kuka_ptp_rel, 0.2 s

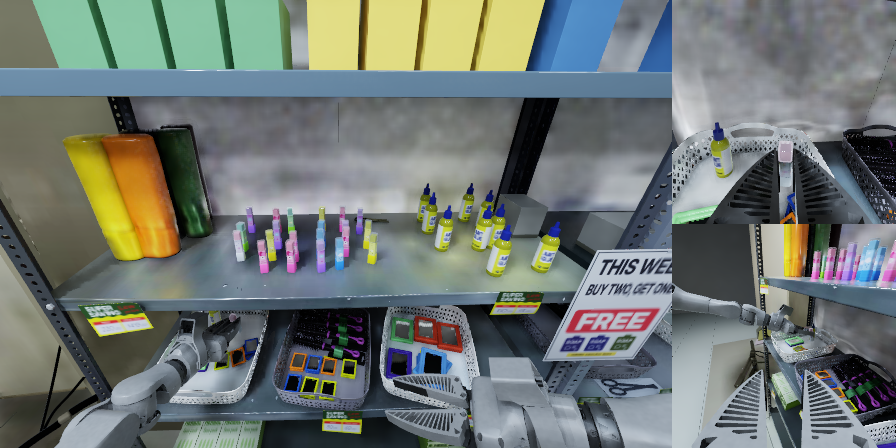R joints -95 -34 25 -138 23 -18 62, 330 -85 279, 35 87 -36, 93 -37 0, 49. L joints 60 39 9 -90 -41 6 -2, 655 331 114, 92 -16 -36, -15 -99 6, 19. Base. Camera 54 23 749, 89 0 -45, 0 -100 0

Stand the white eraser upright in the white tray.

R: GRIP(50.0)
L: PTP_REL {A1 -9.75, A2 -6.84, A3 3.37, A4 9.61, A5 1.96, A6 3.32, A7 8.99}
L: GRIP(14.0)
